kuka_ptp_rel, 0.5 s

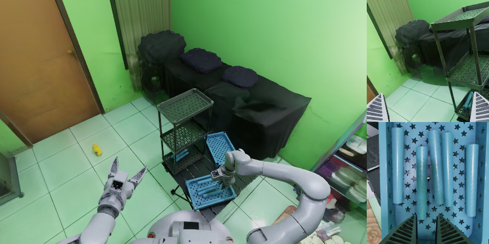R joints 86 -52 -132 -131 38 -43 62, 404 -172 92, 3 2 -100, 94 34 4, 26. L joints 137 50 -168 -142 -167 65 39, 290 291 486, 94 -1 -34, -11 -96 -27, 119. Camera -125 59 1187, 70 2 -72, 5 -100 2

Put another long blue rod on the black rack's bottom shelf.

R: PTP_REL {A1 2.02, A2 1.75, A3 -2.52, A4 0.88, A5 2.70, A6 0.89, A7 -0.61}
R: GRIP(27.8)
